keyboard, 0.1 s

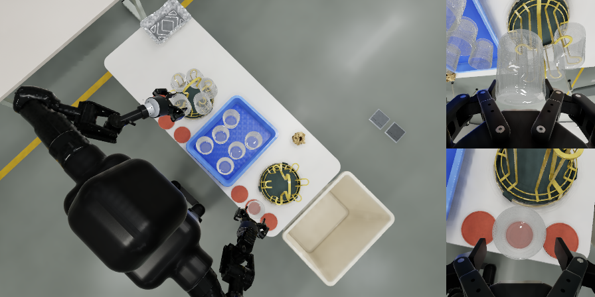R 139 1266 -110, 31 85 43, 82 -1 -57, 86. L -170 1133 339, 50 79 36, -58 -1 81, 69. Camera 1388, 0 99 13, 100 0 0

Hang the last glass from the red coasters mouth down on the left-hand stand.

R> d1 f2 w1 L> d2 f2 w5 x14
